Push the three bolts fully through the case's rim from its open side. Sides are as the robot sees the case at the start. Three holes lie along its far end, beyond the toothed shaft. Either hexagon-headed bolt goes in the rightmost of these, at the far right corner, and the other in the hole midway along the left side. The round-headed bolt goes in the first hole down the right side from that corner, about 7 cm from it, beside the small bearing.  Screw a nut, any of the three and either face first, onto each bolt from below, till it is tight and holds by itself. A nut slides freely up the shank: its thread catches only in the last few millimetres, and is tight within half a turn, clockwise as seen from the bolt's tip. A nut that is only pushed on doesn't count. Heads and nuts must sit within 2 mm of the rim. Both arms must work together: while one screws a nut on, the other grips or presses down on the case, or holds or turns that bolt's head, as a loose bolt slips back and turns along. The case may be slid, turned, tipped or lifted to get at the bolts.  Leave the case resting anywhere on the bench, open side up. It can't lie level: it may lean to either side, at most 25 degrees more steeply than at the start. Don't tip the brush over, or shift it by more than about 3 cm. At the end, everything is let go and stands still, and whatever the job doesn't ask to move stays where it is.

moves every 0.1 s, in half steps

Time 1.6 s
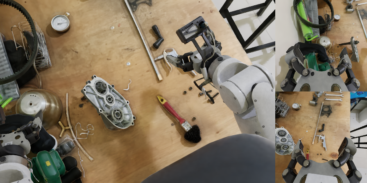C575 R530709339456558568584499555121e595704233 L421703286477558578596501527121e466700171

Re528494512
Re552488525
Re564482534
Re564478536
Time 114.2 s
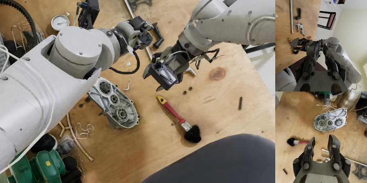C575 R507718310441567455433489573043e590620303 L505673333556562555544422544008e441594236

R456522516491502524500 L507472515
R439520521490504533500 L503492503
R459522513492502521500
R460520511492502521500
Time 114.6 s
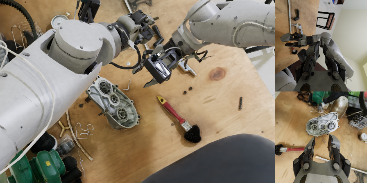C575 R497722314428551454438481576043e584634305 L506670335556562555544421544008e441593236

R444516518492502529500
R458520510492500521500
R461520501495500515500
R460514500496500518500
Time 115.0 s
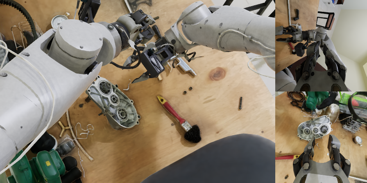C575 R489725318420538454443476579043e577646304 L506670335556562555544421543008e441593236

R460514498496500516500
R472512496497498509500
R476508489498498506500
R479508486
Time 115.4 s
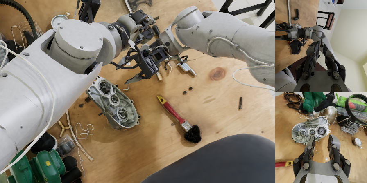C575 R485727319418533454445475580043e572653302 L506670334556562555544421543008e441593236

R479506486501498504500
R481504489
R483504488
R483502489
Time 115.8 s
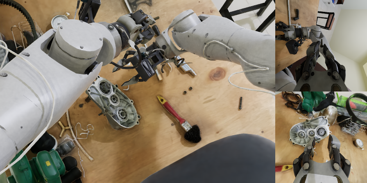C575 R482729317417532454446475580043e570655301 L506670334556562555544421543008e441593236

R481502489
R485500488
R491498490
R494496494
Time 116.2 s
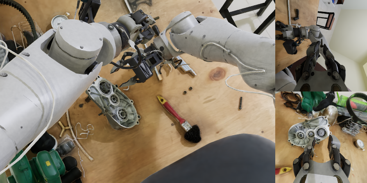C575 R481730317417532454446474580043e569656300 L506670334556562555544421543008e441593236

R494494494
R495494492
R495494492
R496496494e497508497
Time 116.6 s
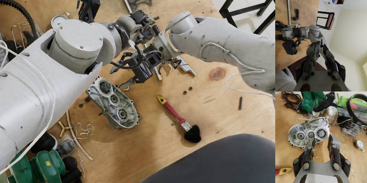C575 R481730316417531453445474580043e569656300 L506670334556562555544421543008e441593236

R497498497e499508497
hold
hold
hold
R491506495
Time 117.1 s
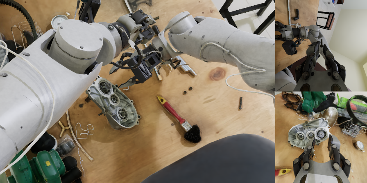C575 R480730316417531453445474579043e569657300 L506670334556562555544421543008e441593236

R484510492
R484508492
R486506493501500503500
R485506495
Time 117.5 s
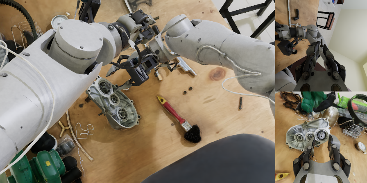C575 R478731314417531453445473579043e567658299 L506670334556562555544421543008e441593236

R486506493
R487504495502502501500
R487504495
R486502493
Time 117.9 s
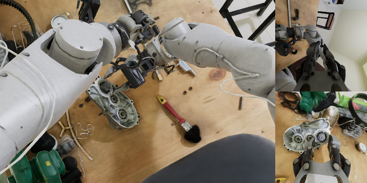C575 R475733313417531454446473580043e566659298 L506670334556562555544421543008e441593236

R486502493
R491502497500500500460
R496500501500500500460
R497498501500500500470
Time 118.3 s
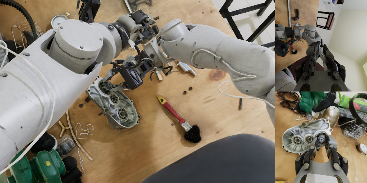C575 R474733313417531454446473580024e565660298 L506670334556562555544421543008e441593236

R498498499500500500477
R498498499500500500477
R498498499500500500477
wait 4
R506492496506510496490
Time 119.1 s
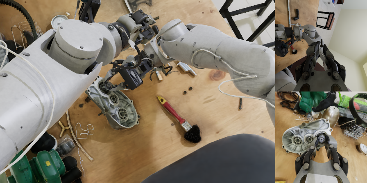C575 R474733313416532456447473580024e567658299 L506670334556562555544421543008e441593236

R512488491512520491490
R527484484513522488490
R532484482513522488490
R535484479511524487490
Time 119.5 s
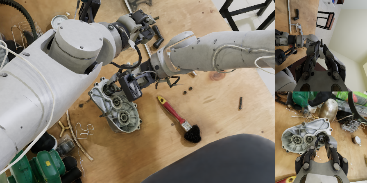C575 R478732310414544474458468585024e581646304 L506670334556562555544421543008e441593236

R537486475511524487490
R540486472511524487490
R541486470510524484490
R541488470508524484490
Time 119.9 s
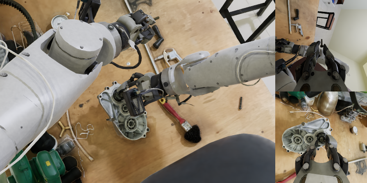C575 R486731306417556494470464588024e593638304 L506670334556562555544421543008e441593236

R541488470509524486490
R539490469508524484490e539486493
R539492469506524483490e530490494
R534492470505524485490
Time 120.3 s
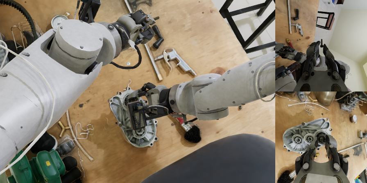C575 R494730301426566513482462591024e599634303 L506670334556562555544421543008e441593236

R529494474505520487490
R518494479503512491490
R514496484503512491490
R513496488503514491490
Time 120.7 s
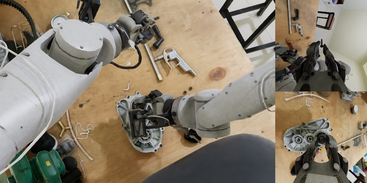C575 R499730298434572524489460591024e598633303 L506670334556562555544421543008e441593236

R511496487503510492490
R509498488503508492490
R508498490503512492490
R508498490502514490490
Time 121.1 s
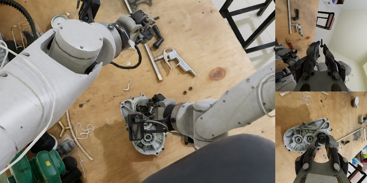C575 R502730296442575531495459591024e595633303 L506670334556562555544421543008e441593236

R509498488502514488490
R503498491500508494490
R496498492e500508500
R496498499
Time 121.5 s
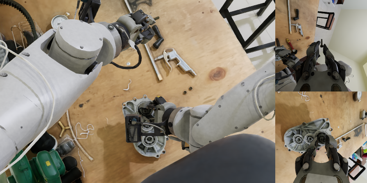C575 R503730295447578534498459591024e592633304 L506670334556562555544421543008e441593236

hold
hold
hold
R485500501500500487490
R473502503499502472490
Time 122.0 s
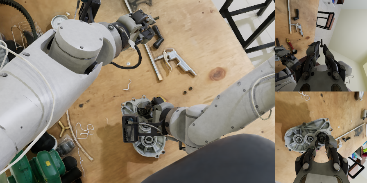C575 R501730295452581533496460592024e589632304 L506670334556562555544421543008e441593236

R466504505498500465490
R466506507498500465490
R465508509500502466490
R467508509500502466490
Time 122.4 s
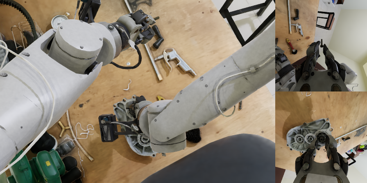C575 R495731295474591531487464593024e571630304 L506670334556562555544421543008e441593236

R468510507498502465490
R468512507498502465490
R468514507498502465490
R468514505497502467490
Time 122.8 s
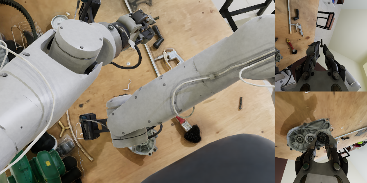C575 R489733296498596529479471594024e554630300 L506670334556562555544421543008e441593236

R480510503501502481490
R482510504500502483490
R486512503497502478490
R484514503499502478490
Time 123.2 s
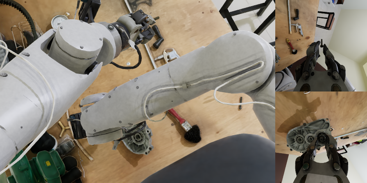C575 R485735297512595528476476594024e544633295 L506670334556562555544421543008e441593236

R491510501500502487490
R493510502500502489490
R495510502498502487490e465502474
R493512502499502485490e458504468
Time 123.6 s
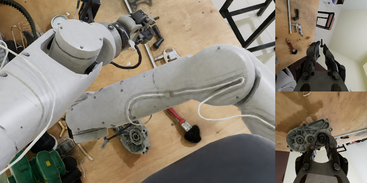C575 R483737297520594526476479595024e537635290 L506670334556562555544421543008e441593236

R495510502500500489490
R497508501500500489490
R497508501500502489490
R500508500501502492518
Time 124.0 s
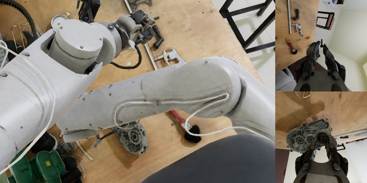C575 R482737297526593526474481595024e533637286 L506670334556562555544421543008e441593236

R504506501499500496518
R506504502499500497514
R505502504
R506502502
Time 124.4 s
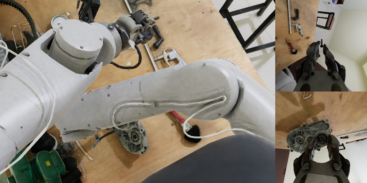C575 R482738297527593526474481595039e532638286 L506670334556562555544421543008e441593236

R506502502
R504502501
hold
hold
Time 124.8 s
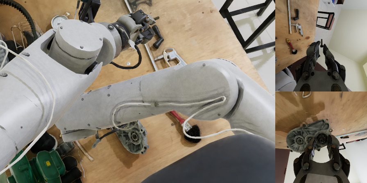C575 R482738297527593526474481595039e532637286 L506670334556562555544421543008e441593236

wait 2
R496474494
R490446486
R515454501499496504500
R547476517495492507500
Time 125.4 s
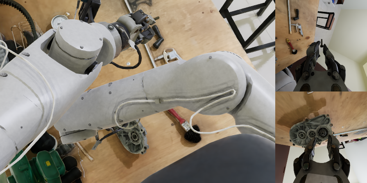C575 R484732296526593525472483594039e535632288 L506670334556562555544421543008e441594236

R557488525496494505500e549450535
R559490526496494505500e547450528 L503512492503508492493
R566492528497490503500 L506524483505516487493
R572494530495492502500 L499536478504514484493
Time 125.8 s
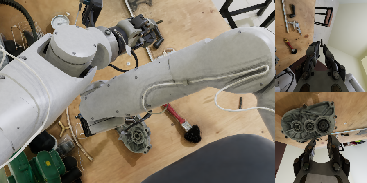C575 R496730299521595522467486593040e546624295 L508672332564556552541417538008e439597237

R576496532497494503500 L499534480504514482493
R576496532497492503500 L499536478502516484493
R576498530495492502500 L499536480504516484493
R573498527493494502500 L501532481504514482493
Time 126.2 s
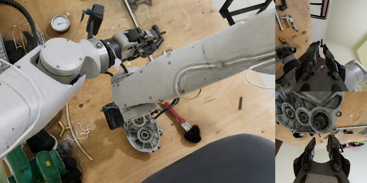C575 R510730305518596520461489591040e560619300 L509678328577545545535411530008e435605238

R571494526494494504500 L501536481504514482493
R570494525496492505500 L501534481504514484493
R570494525494492504500 L501536481504514484493
R570494525494494504500 L500534483506516483493
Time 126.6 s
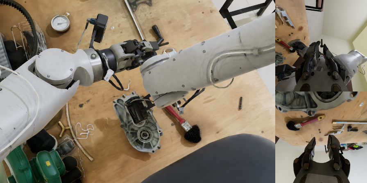C575 R524730309514598517455492589040e574615302 L510683324587533537526406522008e432616240

R570494525494494504500 L501534481504516484493
R568494523494494504500e590498499 L502532482504514484493
R570494525494494506500e592502493 L507532481506516483493
R568496523494494506500 L507534481504516482493
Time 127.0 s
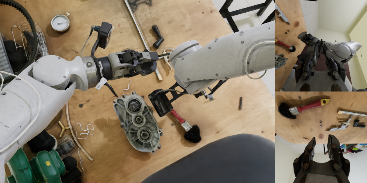C575 R538729314511599513450494586040e591614302 L510689319594521527517403516008e433629242

R568500525494492506500 L506538477505518481493
R566506522491488507500 L507542475507522475493
R528524510488486509480 L508548473507522475493
R486540497487486508480 L510550474507520475493
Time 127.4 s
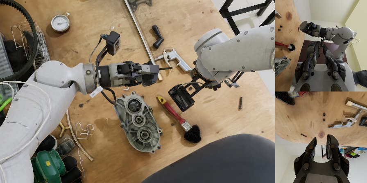C575 R547731317506600507442497582033e602615299 L512696314599506513504401510008e438645243

R461550490489484507487 L505532487504512484493
R454550487491486507500e466544517 L502514501
R460540488492490505500e472538513 L498500506
R476540491495494502500
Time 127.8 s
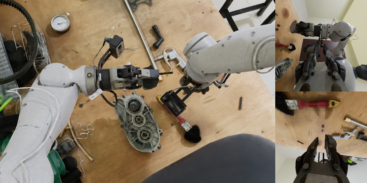C575 R539741315501600500435501576020e596623303 L512700312600499508498400508008e445655243

R486538497
R491536497
R492520499
R494516500
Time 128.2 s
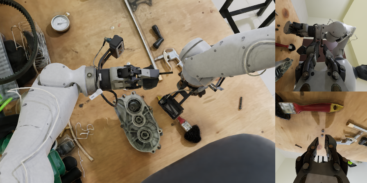C575 R539747314501600499434501575020e592627304 L512700312600499508498400508008e445655243

R494516504
R495516502
R496514501
R496514501
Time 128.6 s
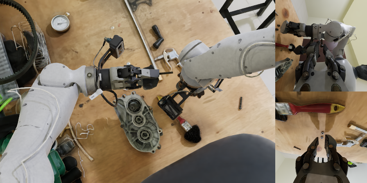C575 R538750314501600499434501575020e591629304 L512700312600499508498400508008e445655243

R496514501 Le491504495
R495514502 Le491506495
R495508502 L497498503
R495502502
